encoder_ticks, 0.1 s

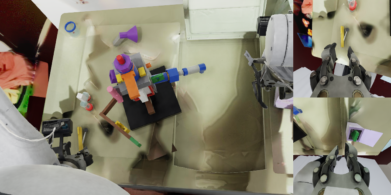R joints -19 -22 13 -109 -5 41 72, 375 -299 150, 9 4 -99, 2 -100 -4, 19. L joints -1 -87 62 -124 -120 21 83, 216 189 46, 50 27 -82, 23 -96 -18, 32. Camera 105 -205 847, 31 25 -92, 11 -97 -23
1830,1802,2198,804,1988,2510,2868,19,2035,1060,2755,633,684,2291,2990,32

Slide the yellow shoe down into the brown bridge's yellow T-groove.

1867,1792,2164,847,2004,2508,2877,19,2035,1060,2755,633,684,2291,2990,33
